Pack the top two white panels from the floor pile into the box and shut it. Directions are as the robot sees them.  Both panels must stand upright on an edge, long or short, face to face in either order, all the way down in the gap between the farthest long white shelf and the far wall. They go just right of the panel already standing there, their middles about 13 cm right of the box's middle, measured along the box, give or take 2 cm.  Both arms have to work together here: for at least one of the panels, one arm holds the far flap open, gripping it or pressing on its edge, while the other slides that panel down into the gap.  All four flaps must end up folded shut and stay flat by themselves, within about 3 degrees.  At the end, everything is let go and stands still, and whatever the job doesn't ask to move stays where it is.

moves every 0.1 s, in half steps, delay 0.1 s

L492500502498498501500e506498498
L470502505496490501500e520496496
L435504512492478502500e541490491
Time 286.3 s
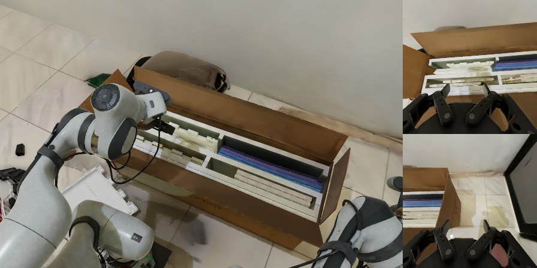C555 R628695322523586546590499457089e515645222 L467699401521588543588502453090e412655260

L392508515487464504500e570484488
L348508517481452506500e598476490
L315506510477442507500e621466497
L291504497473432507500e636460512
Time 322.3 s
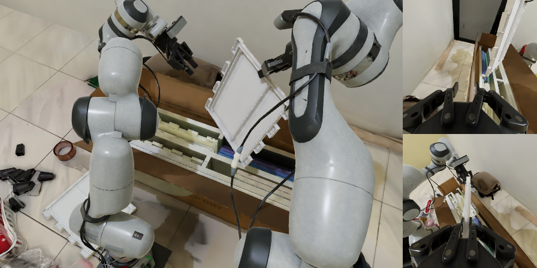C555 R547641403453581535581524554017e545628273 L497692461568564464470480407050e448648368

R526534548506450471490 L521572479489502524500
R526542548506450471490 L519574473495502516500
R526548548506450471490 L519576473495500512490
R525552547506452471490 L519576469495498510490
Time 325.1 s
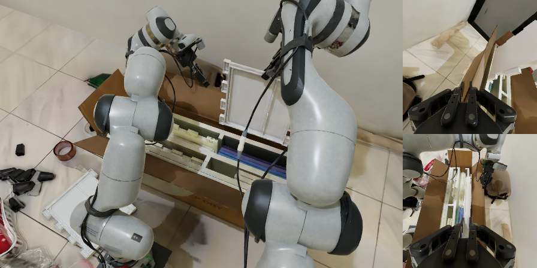C555 R553655416461591516540500592017e551636299 L510718466560569459501448414017e456659377

L495504504
L495502504
L495502504
L495502504
L495502504
L495502504
L495502504
L495502504
L495502504
L495502504
L495502504
L495502504
L495502504
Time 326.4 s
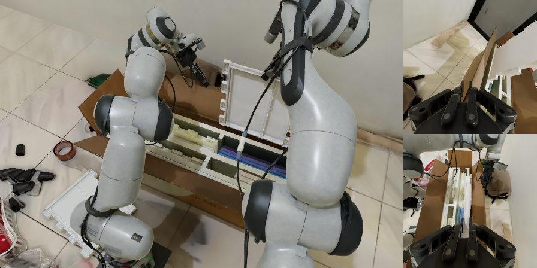C555 R553655415461591516540501592017e551636299 L510718466560569459502448415017e456659377

L495502504
L495502504
L495502504
L495502504
R501510504506500498490 L495502504
R499520504510500497490 L495502504
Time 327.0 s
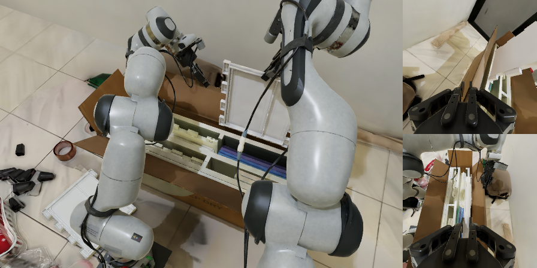C555 R553655415461591516540501592017e550635298 L510718466560569459502448415017e456659377

R499532503510500497490 L495502504
R494540495507496496490 L495502504
R493544492505494496490 L495502504
R496544493503494497490 L495502504
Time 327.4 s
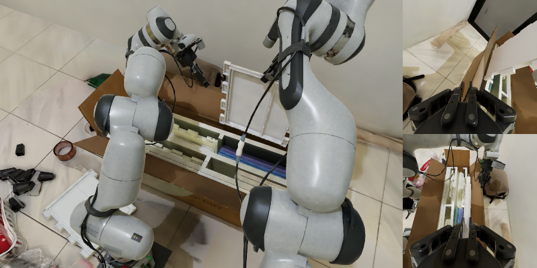C555 R553659416462590520542498591017e549634294 L510718466560569459502448415017e456659377

R499552496503496497490 L495502504
R499560498503496497490 L495502504
R500576500503496497490 L495502504
R499588498503494497490 L495502504
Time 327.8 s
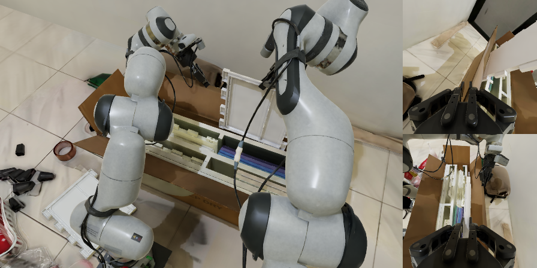C555 R553667416462590520542498591017e548632290 L510718466560569459502448415017e456659377

R499586498503494497490 L495502504
R499588496503494497490 L495502504
R499588496503496497490 L495502504
R499584496503496497490 L495502504
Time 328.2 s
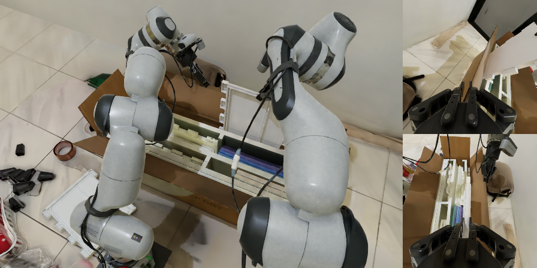C555 R553683416462591519542498591017e547631288 L510718466560569459502448415017e456659377

R499586496503496497490 L495502504
R499586498504494499490 L495502504
R499582498506494498490 L495502504
R498584501506496498490 L495502504
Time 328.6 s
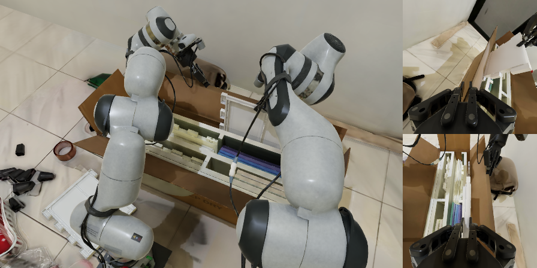C555 R553696416463591519542498591017e547631287 L510718466560569459502448415017e456659377

R496582501506496500490 L495502504
R494578502504496501490 L495502504
R493578504505496503490 L495502504
R492578509506496505490 L495502504
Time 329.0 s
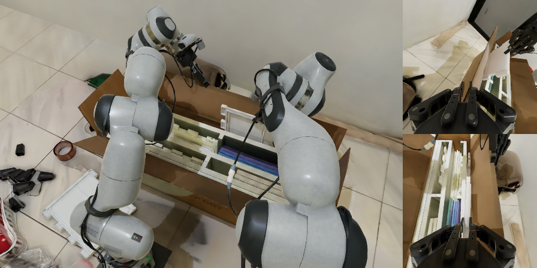C555 R554710415465592519541497591017e547631287 L510718466560569459502448415017e456659377

R492576513506496505490 L495502504
R493554517506496505490 L495502504
R492546521506496505490 L495502504
R493538525506496505490 L495502504
